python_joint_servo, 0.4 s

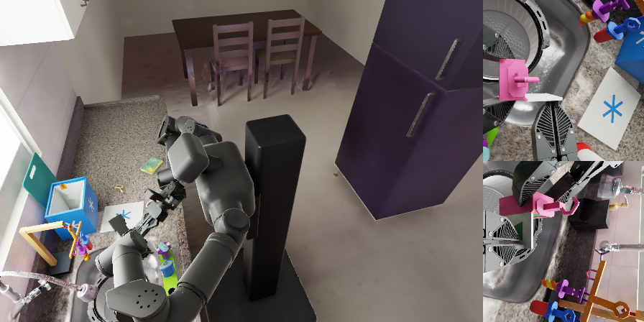R joints -41 -68 88 -149 -59 7 -55, 350 -53 127, 79 44 -42, 49 -87 0, 6. L joints 69 132 67 -131 114 41 26, 355 29 132, 26 -44 -86, -87 -49 0, 47. Camera 96 690 1164, -19 -70 -69, -96 26 0
right.servo_j([-0.717, -1.181, 1.537, -2.596, -1.033, 0.119, -0.968])
right.gripper.move(0.006)
left.servo_j([1.205, 2.303, 1.168, -2.292, 1.981, 0.724, 0.447])
left.gripper.move(0.047)

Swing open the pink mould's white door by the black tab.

right.servo_j([-0.665, -1.171, 1.495, -2.597, -1.027, 0.131, -0.976])
right.gripper.move(0.035)
left.servo_j([1.207, 2.298, 1.166, -2.299, 1.990, 0.719, 0.463])
left.gripper.move(0.001)
